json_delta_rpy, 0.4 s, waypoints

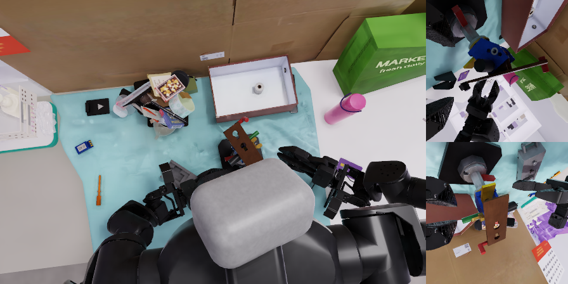R 233 -182 158, 55 80 -24, 49 -8 87, 21. L 177 -22 140, 28 -95 -16, -57 -29 77, 78. Camera 139 44 1116, 16 -2 -99, -12 -99 0

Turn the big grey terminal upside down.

{"right": {"position": {"x": 0.1, "y": 0.2, "z": 0.1}, "grip": 0.24}, "left": {"position": {"x": 1.8, "y": 31.2, "z": -16.1}, "rotation": {"roll": 17.3, "pitch": -9.4, "yaw": -20.2}, "grip": 0.95}}
